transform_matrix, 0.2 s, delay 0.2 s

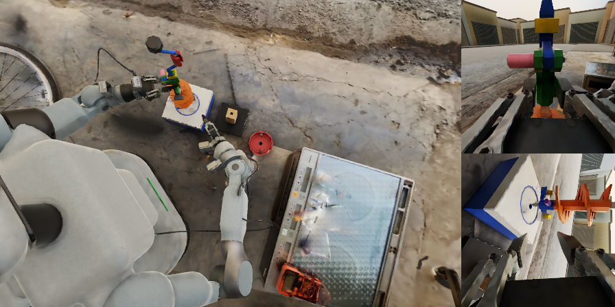R 372 150 194, 6 91 -41, 1 41 91, 48. L 349 285 364, 92 -38 3, -38 -92 -1, 26. Camera 319 -126 1253, 6 9 -99, 83 -56 0
right matrix: -0.998 0.012 0.063 0.372 0.062 0.411 0.909 0.150 -0.015 0.911 -0.411 0.194; gripper: 0.048
left matrix: -0.031 -0.380 0.924 0.349 0.007 -0.925 -0.380 0.285 0.999 -0.005 0.031 0.364; gripper: 0.026

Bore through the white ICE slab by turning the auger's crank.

right matrix: -0.998 0.012 0.064 0.372 0.063 0.411 0.909 0.150 -0.015 0.911 -0.411 0.194; gripper: 0.049
left matrix: -0.026 -0.379 0.925 0.351 0.006 -0.925 -0.379 0.286 1.000 -0.004 0.026 0.360; gripper: 0.000
